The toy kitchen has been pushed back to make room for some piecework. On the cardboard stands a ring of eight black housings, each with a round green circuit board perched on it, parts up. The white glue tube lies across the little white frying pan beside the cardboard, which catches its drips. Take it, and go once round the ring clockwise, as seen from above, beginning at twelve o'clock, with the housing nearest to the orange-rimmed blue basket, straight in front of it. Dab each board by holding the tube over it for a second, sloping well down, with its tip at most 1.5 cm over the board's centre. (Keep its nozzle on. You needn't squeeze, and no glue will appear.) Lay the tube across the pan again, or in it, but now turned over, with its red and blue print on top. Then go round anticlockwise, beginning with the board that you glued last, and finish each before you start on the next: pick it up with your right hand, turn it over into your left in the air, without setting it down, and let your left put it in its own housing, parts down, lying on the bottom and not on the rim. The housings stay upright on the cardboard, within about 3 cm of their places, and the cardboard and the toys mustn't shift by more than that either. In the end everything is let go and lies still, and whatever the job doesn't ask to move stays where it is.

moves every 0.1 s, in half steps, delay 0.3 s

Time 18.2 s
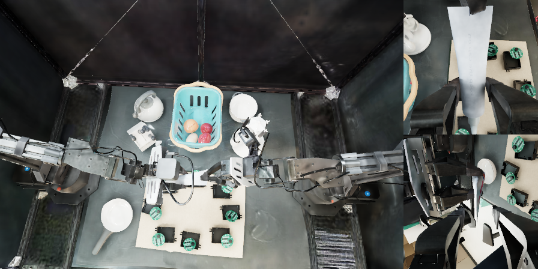C570 R504663278417556502556583496033 L492678277573568497496499400029

R491504500
R493500501
R496498500
R496498500
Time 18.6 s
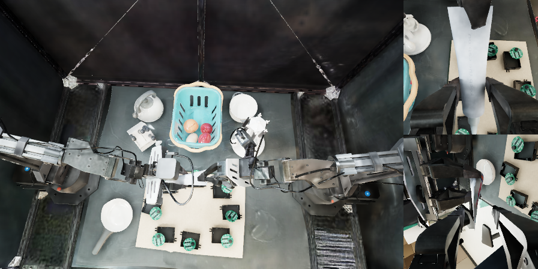C570 R503665278417556502556583496033 L492678277573568497496499400029

R496496500
R496498500
R497496501
R497496501
R497496501
R497496501
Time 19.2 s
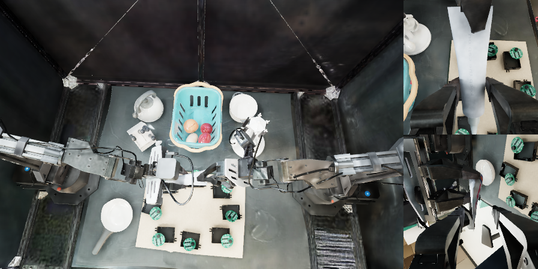C570 R502666278417556502556583496033 L492678277573568497496499400029

hold
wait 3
R500500500500500500468
R500500500500500500468
R500500500500500500481
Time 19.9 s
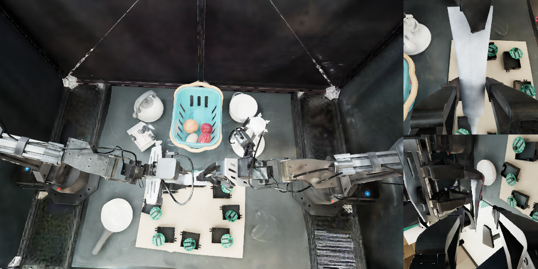C570 R502665278417556502556583496033 L492678277573568497496499400029

hold
hold
hold
hold
